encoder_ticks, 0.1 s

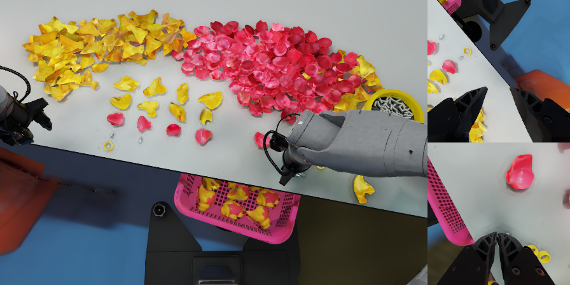R joints 13 -45 -50 -110 92 48 -5, 328 -199 29, -1 0 -100, 84 -55 -1, 6. L joints -1 -13 12 -84 10 -42 -74, 389 457 132, 0 0 -100, -64 76 1, 43. Camera 129 1 853, 32 1 -95, 1 -100 -1
2197,1541,1481,797,3100,2593,1987,6,2037,1898,2183,1092,2164,1568,1204,43

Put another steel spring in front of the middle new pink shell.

2277,1535,1440,768,3130,2591,2002,0,2037,1898,2183,1092,2164,1568,1204,43
